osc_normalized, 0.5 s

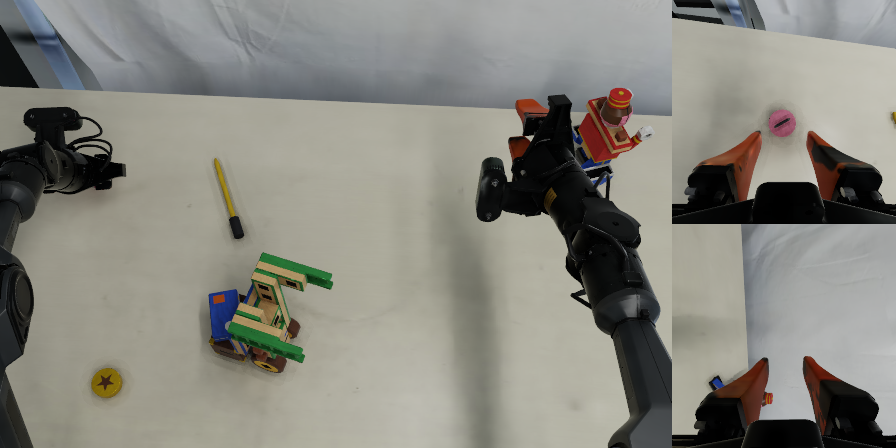R 487 -255 297, 91 20 -35, 36 1 93, 47. L 539 394 53, 48 5 -87, 11 -99 0, 60. Camera -17 -42 989, 46 2 -89, 4 -100 0

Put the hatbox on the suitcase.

[0.000, 0.000, 0.000, 0.000, 0.000, 0.000, 0.07, 0.021, -0.007, -0.037, 0.009, 0.008, 0.000, -0.19]
